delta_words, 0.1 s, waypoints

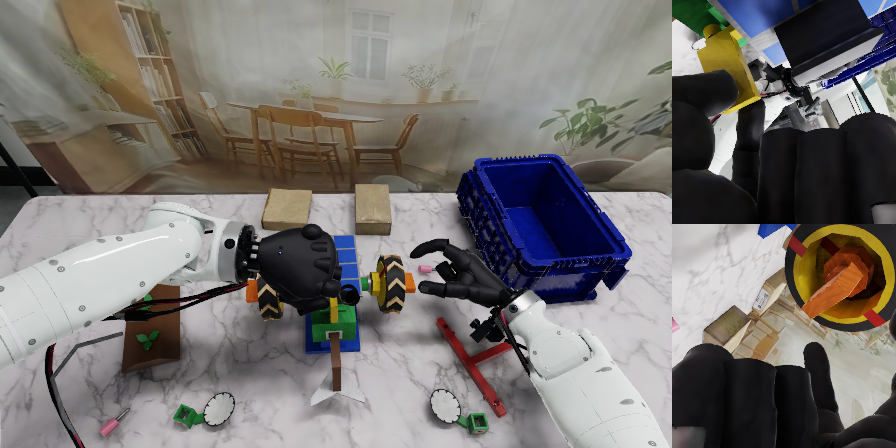R 149 587 425, -100 -1 -4, 4 -13 -99, 55, tips -32 -120 203, -19 -189 200, -30 -137 94, -13 -136 82, 2 -128 80. L -1 513 321, 37 91 -17, 92 -34 20, 11, tips -25 157 181, -16 163 175, -29 139 86, -18 136 76, 1 130 70. Camera 715, 0 73 68, 100 0 0

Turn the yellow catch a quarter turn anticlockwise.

R right 0 tipaway 0 open 3t501499500i500501500 L right 1 down 1 tipaway 0 close 11t500500500i500500500
